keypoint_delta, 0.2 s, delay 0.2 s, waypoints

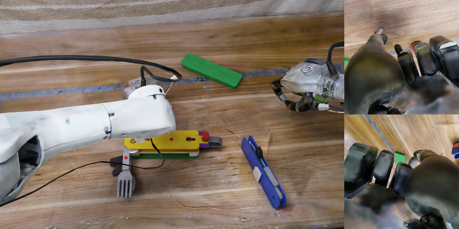R 272 742 555, -9 98 19, 42 20 -88, 0, tips -3 -155 236, -5 -159 236, 5 -144 145, 30 -140 147, 46 -147 132. L -44 823 609, 12 98 13, -61 -3 79, 23, tips -45 148 232, -43 180 231, -22 150 141, 1 149 140, 15 160 128. Camera 881, 0 82 57, 100 0 0

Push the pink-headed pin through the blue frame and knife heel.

R501500500500500500500500500l500500500 L515506506499501502507499497t500501500i500499500
